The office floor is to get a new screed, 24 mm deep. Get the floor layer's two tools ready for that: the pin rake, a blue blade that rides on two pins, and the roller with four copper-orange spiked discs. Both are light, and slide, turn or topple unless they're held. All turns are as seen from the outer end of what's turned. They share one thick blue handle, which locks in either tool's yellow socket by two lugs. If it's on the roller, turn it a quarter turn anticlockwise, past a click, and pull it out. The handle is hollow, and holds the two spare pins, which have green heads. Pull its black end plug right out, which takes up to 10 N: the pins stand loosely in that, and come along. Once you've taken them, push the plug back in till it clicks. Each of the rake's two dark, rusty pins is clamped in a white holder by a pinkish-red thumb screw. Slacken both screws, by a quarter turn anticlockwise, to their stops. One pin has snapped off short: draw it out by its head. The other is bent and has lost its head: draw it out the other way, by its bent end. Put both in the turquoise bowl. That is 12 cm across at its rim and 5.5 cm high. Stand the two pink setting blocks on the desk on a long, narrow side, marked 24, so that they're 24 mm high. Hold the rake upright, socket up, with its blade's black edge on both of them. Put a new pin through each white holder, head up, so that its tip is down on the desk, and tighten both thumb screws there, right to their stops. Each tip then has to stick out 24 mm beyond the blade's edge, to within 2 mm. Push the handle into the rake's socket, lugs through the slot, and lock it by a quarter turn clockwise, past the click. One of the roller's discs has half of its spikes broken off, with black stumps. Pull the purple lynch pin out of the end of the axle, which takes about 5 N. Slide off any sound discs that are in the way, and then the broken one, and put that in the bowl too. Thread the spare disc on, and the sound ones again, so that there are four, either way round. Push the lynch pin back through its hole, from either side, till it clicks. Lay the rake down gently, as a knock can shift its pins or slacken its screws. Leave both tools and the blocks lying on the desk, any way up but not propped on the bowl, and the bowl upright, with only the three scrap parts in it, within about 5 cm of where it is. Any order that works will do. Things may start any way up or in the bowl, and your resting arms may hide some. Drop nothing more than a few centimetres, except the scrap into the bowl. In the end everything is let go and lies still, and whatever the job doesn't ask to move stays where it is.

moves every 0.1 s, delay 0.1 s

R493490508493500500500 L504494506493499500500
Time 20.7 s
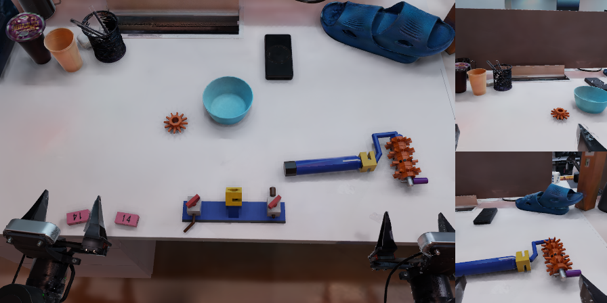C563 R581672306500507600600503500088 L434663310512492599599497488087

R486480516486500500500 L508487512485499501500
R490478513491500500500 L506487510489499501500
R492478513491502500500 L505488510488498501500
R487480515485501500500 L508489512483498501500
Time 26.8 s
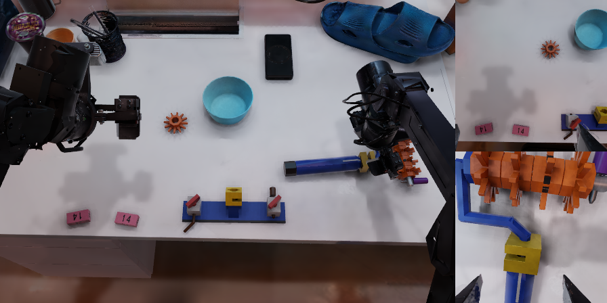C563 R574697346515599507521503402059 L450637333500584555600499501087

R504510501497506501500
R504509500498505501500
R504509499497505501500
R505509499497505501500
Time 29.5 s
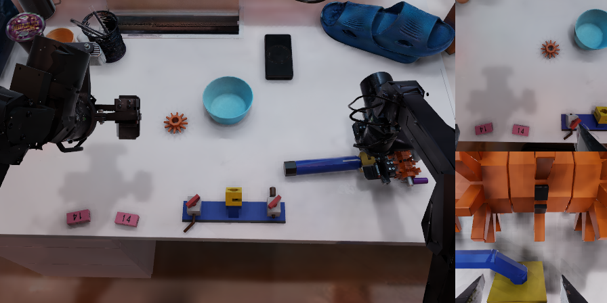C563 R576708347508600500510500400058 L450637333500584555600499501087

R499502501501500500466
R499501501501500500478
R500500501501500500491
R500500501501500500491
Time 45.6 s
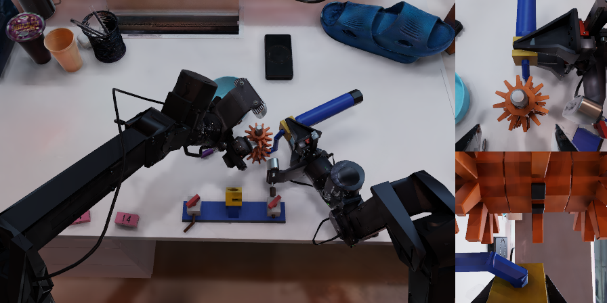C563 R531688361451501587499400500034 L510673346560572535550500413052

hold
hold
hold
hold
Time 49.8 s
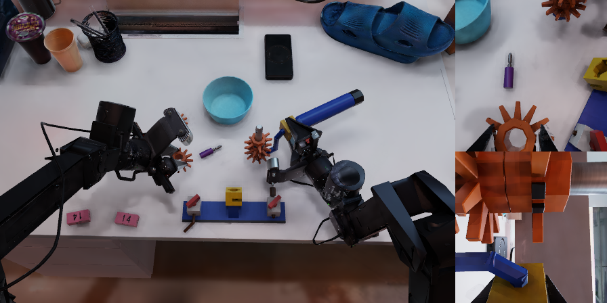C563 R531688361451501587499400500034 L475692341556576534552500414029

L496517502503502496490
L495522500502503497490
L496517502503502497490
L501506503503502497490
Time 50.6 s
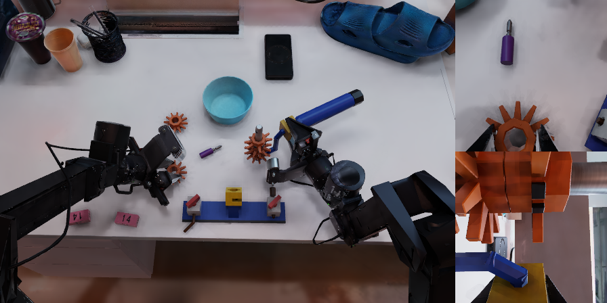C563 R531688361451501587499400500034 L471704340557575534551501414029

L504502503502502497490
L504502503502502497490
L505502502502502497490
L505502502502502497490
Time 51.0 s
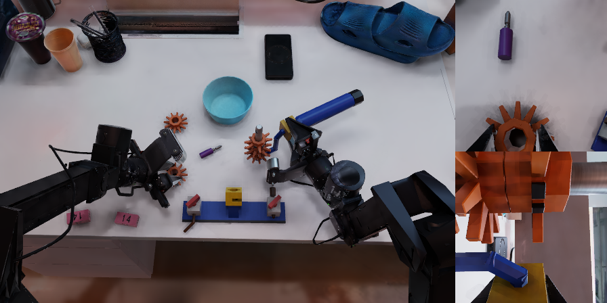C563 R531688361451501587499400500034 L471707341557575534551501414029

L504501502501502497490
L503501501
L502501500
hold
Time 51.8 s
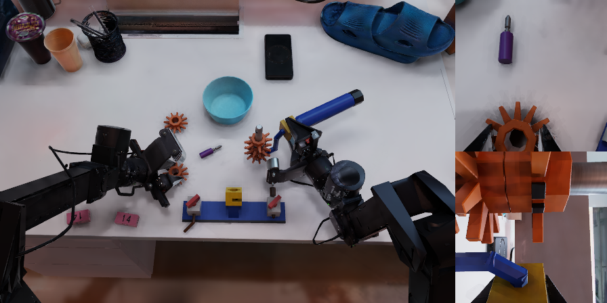C563 R531688361451501587499400500034 L472707341559573535550501413039

hold
hold
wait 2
L501484500
L502469500
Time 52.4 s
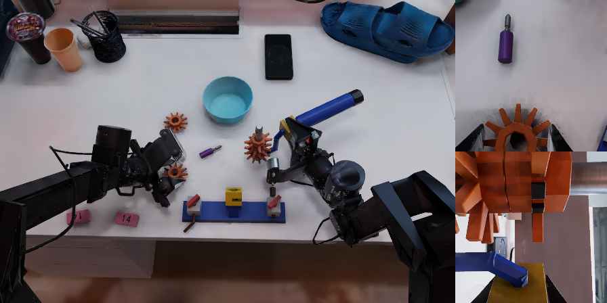C563 R531688361451501587499400500034 L472707341558574534550500414046

L516459502
L530459503
L541463502500500498500
L543464503
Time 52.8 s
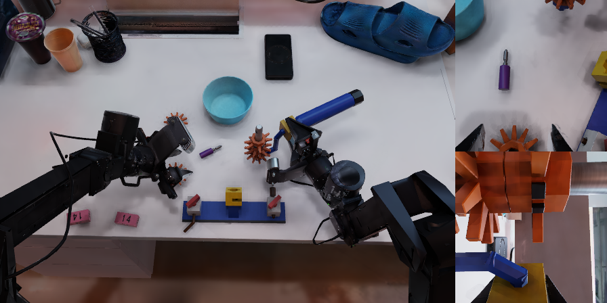C563 R531687361451501587499400500034 L479695341559573534549501413046

L544463504500499497505
L544463504500499497505
L544465504500499498505
L544466504
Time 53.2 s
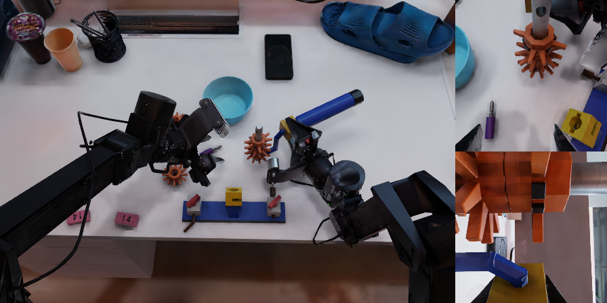C563 R531688361451501587499400500034 L496682343560572534549500413051

L531481504500499498500
L517495505
L509504506
L508500507
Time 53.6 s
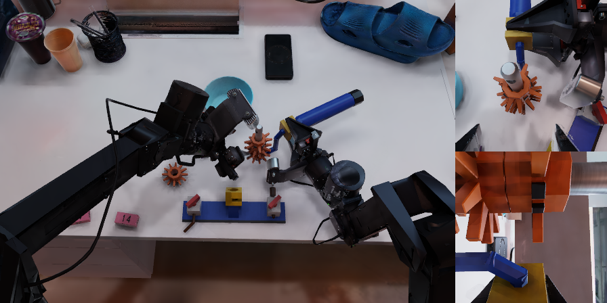C563 R531688361451501587499400500034 L507678343560573533549499413052

L509496507
L510496507
L510497507
L508497506
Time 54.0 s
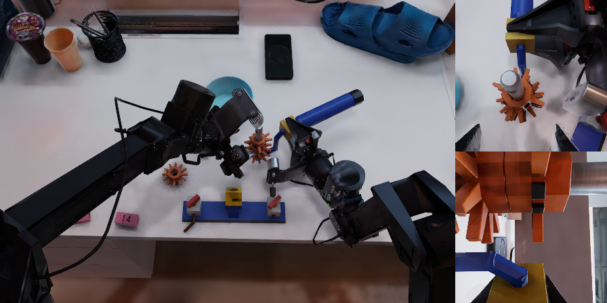C563 R531687361451501587499400500034 L509679344560573533549499413052

L506495505
L504494504
L503493504
L503493504
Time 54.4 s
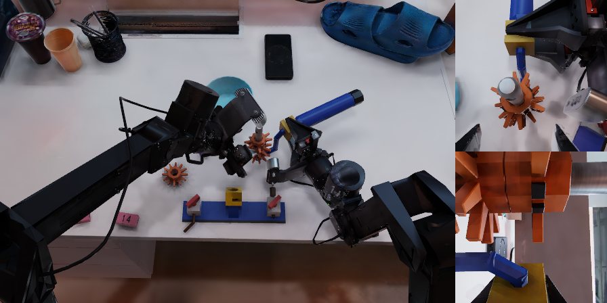C563 R531687361451501587499400500034 L510679345560573533549499413052

L503494503
L503494503
L502496502
L501497502
L501497501
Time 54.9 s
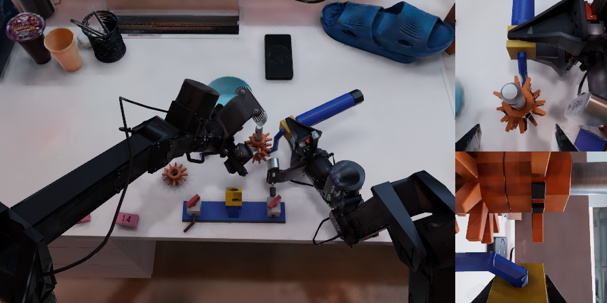C563 R531687361451501587499400500034 L510679346561572534550500413052

hold
hold
hold
L508506505500500500492
L515513510499499500492
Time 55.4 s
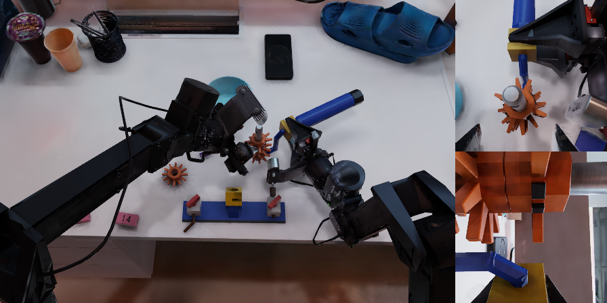C563 R531687361451501587499400500034 L511678346561571535550500413051

L516517510499499500493
L512516507
L506511505
L502510503
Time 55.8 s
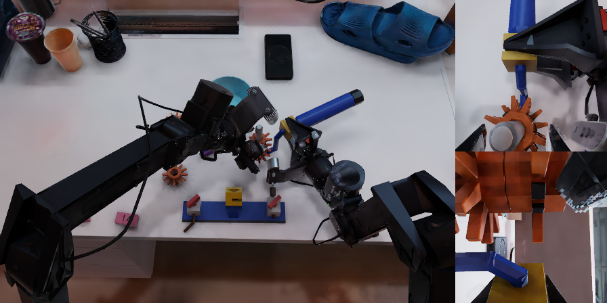C563 R531687361451501587499400500034 L516684349561571534550499413044

L500508501
L499508500
L499505500500500501473
L499504500500500501473
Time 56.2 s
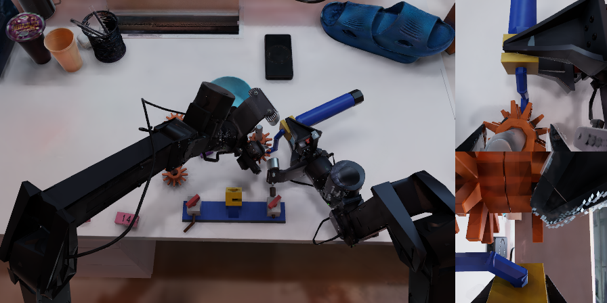C563 R531687361451501587499400500034 L517685350562571535550499413034

L498504499500500501484
L498504499499500501485
L499504500499500501485
L498503499
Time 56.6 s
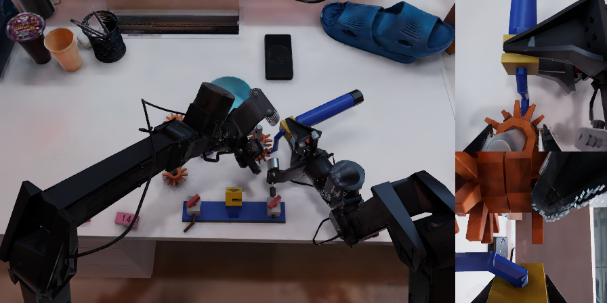C563 R531688361451501587498400501034 L517685350562570535550499413033

L498485499
L498467499
L498456500
L498452500
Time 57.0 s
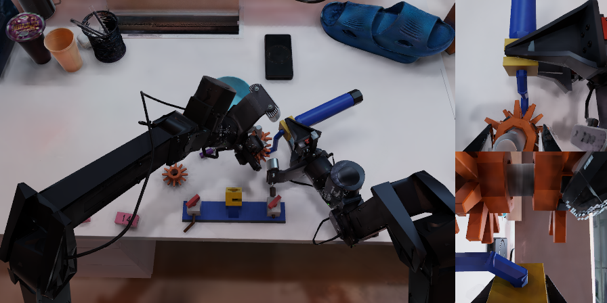C563 R531687361450501587499400500034 L516680349560572533550498413033

L498454500
L498456499
L493479510
L488502522
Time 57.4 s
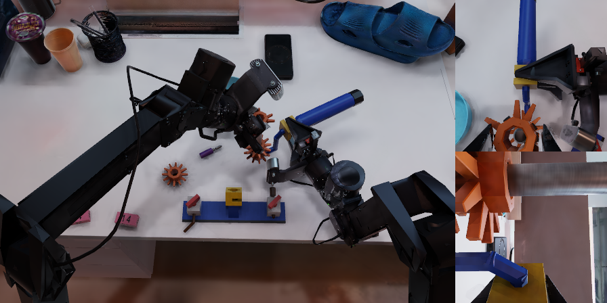C563 R531687361451501587499400500034 L516665350561571534550499413033

L487515524
L489518524
L492514525502502498490
L493516527502502498490
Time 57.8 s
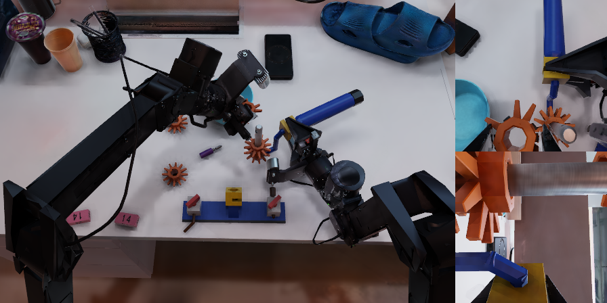C563 R531687361451501587499400500034 L511672360559573534551499414033

L495511519502502498490
L494510520502501498490
L493511524503502498490
L492517528502502498490
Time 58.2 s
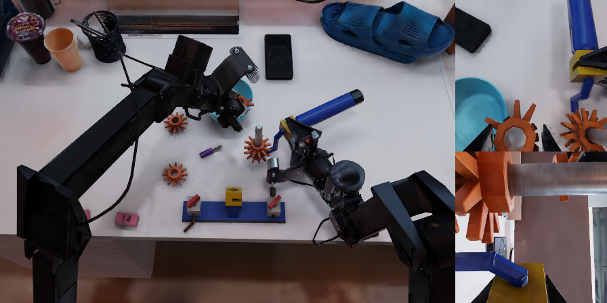C563 R531687361451501587499400500034 L507679369559573535551499414033

L495512519
L493510520
L494510523502502498490
L494513523502502498490
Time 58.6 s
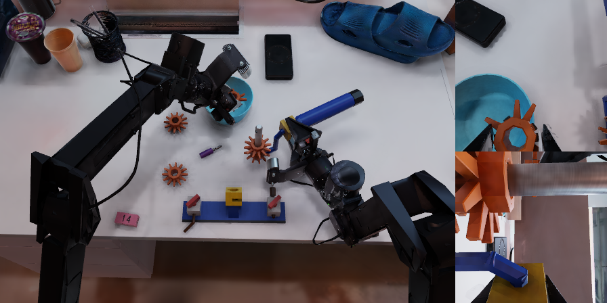C563 R531687361451501587499400500034 L504686377560572535551499414033

L494513519
L496510513
L499507509501502498490
L502506506501502498490
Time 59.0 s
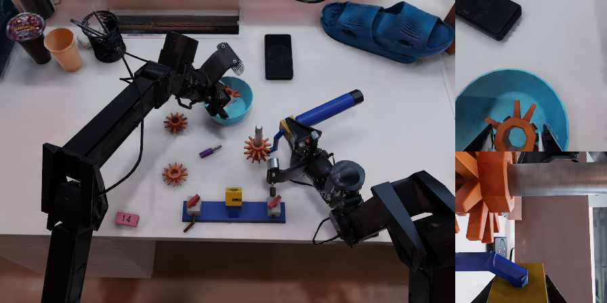C563 R531687361451501587499400500034 L500693383559573535552499415033

L503504505501502498490
L502502505502502498490
L501501505502502497490
L502501504502502497490
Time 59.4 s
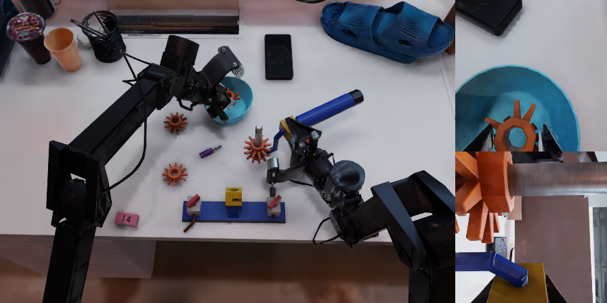C563 R531687361451501587499400500034 L501696384559573534551499414033

L501502504
L501503503
L502501502
L502497501
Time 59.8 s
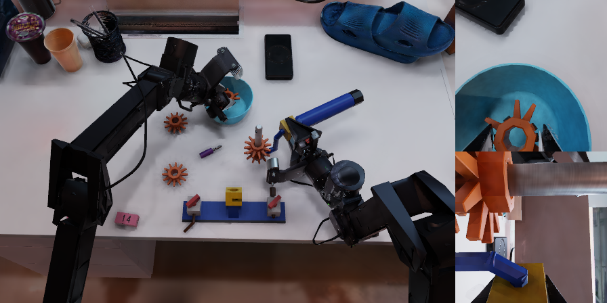C563 R531687361451501587499400500034 L500699385560572534551499414033

L503495501
L503495501
L503495501
L503495501
L502495501
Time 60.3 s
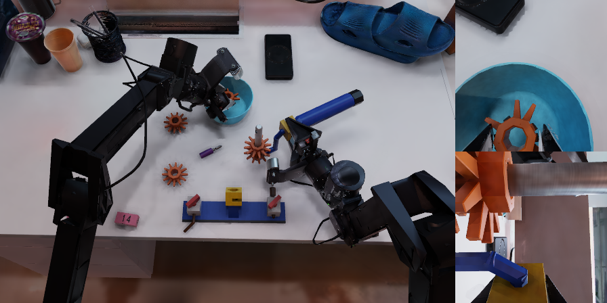C563 R531687361451501587499400500034 L500698385561572534550499413033

L501497500
hold
hold
hold
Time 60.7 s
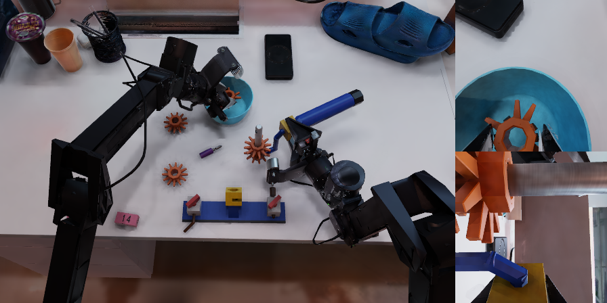C563 R531687361451501587499400500034 L501698385561571534550499413033

hold
L500499500500500500519
L500500500500500500519
L500500500500500500514
hold
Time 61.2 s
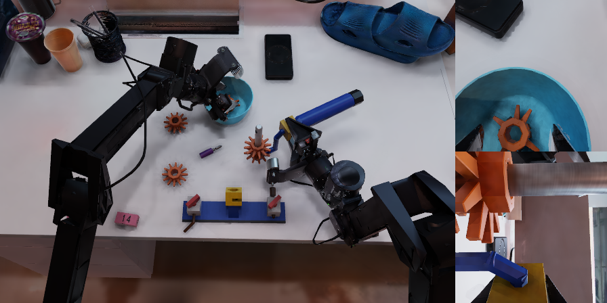C563 R531687361451501587499400500034 L501698385562571534549499413050

hold
hold
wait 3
L497486499
L495473498
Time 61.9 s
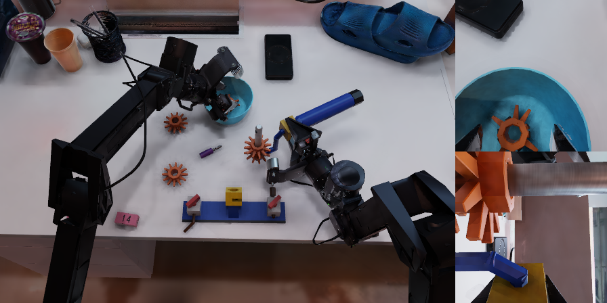C563 R531687361451501587499400500034 L501698385561571534549499413050

L482478492
L470489487500501500500
L467501488
L467506488
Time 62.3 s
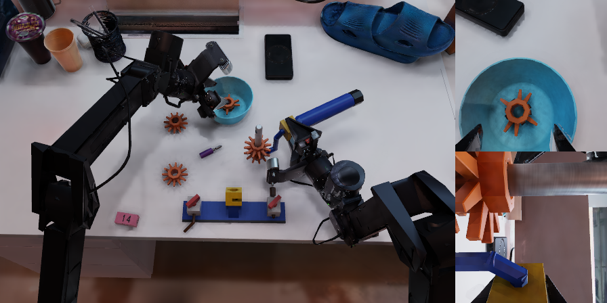C563 R531687361451501587499400500034 L493692382562571533549498413050

L468504487501502500500
L471501487502503500500
L470502487502503500500
L468503487
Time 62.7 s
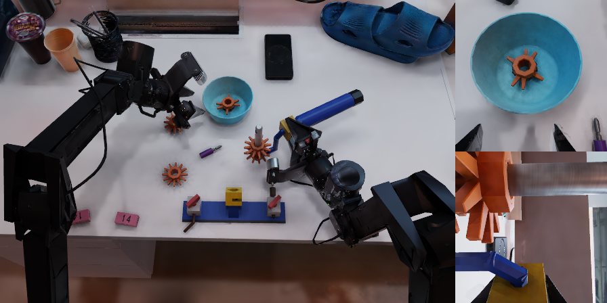C563 R531687361451501587499400500034 L479694377562572532548498412050

L469504487501502500500
L471503488
L475503488500503500500
L479502490
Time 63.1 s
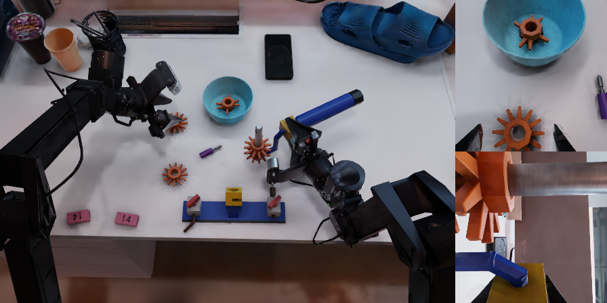C563 R531687361451501587499400500034 L467696373562571533547499412050

L484502490
L488503491
L495505494
L501507497
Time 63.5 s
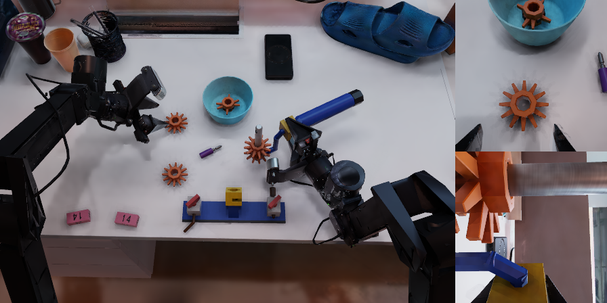C563 R531687361451501587499400500034 L461697371562572532546499411050

L503508499
L504509500
L504511499
L504513499
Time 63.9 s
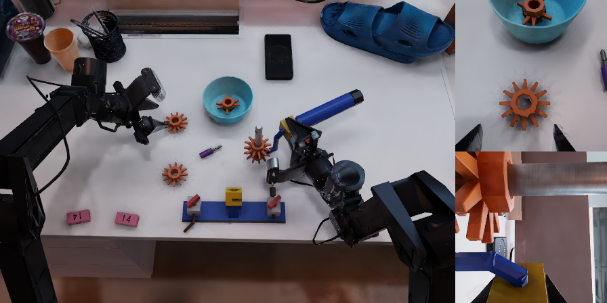C563 R531687361451501587499400500034 L462698371562571532546500411050

L504511499
L503507499
L502505498
L502504498
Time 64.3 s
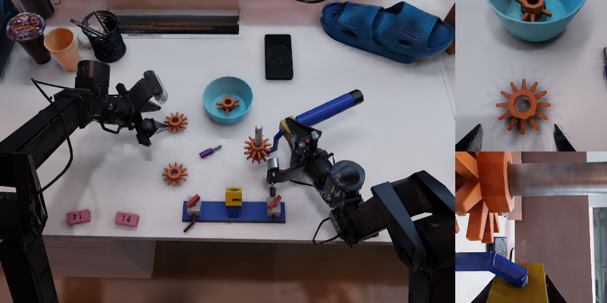C563 R531687361451501587499400500034 L463700372563571532545500411050

L502504498
L502504498
L501504498
L501502498
L500501499
L500501499
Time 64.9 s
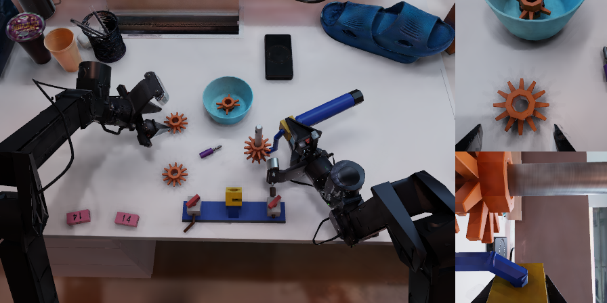C563 R531687361451501587499400500034 L463701371563571531545499411050

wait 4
L503503502500508500500
L506505504500514500500
L508507504500518500494
L509507503500519500494
L510509502501515500495
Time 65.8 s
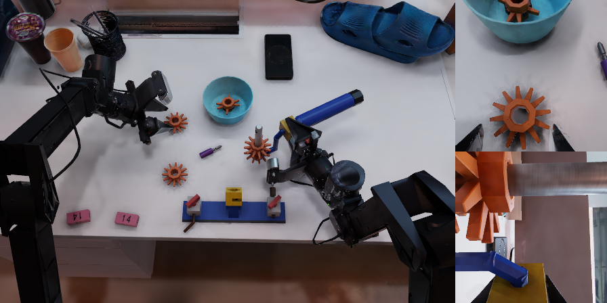C563 R531687361451501587499400500034 L466703374568571519528498404046

L511510500500509500500
L508510500500504500500
L505508500
L501505501
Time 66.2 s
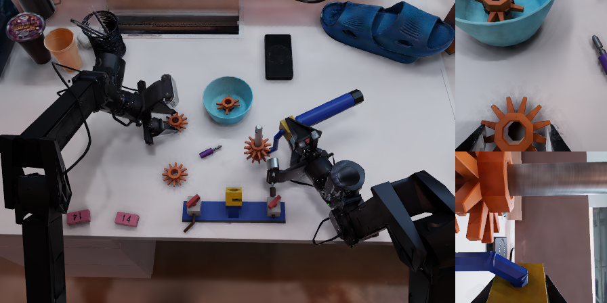C563 R531687361451501587499400500034 L469707373569571513521497402044

L500503501
L499502501501501500473
L499502500501501501473
L498503500500500501484
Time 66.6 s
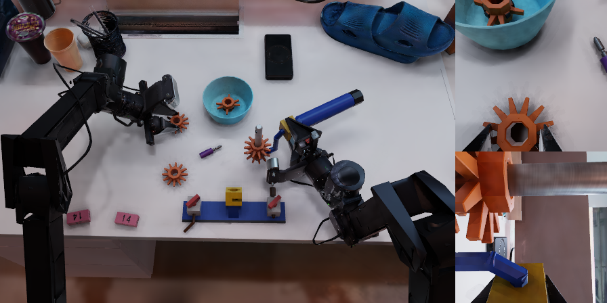C563 R531687361451501587499400500034 L469707374571569513520499402027

L496504500500499502491
L497504500500500502491
L497504500499500502491
L498486499
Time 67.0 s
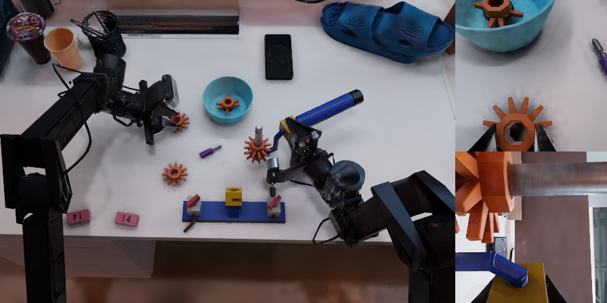C563 R531687361451501587499400500034 L469707374571569513519499402027

L499468498
L510451494500498500490
L520437492502497497490
L529433490503496496490
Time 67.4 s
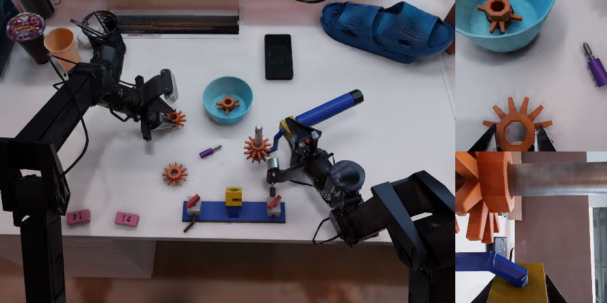C563 R531687361451501587499400500034 L470696372567573514522498403027

L530437487501495497490
L532442484500494497490
L534444482500494497490
L541450480500493496490
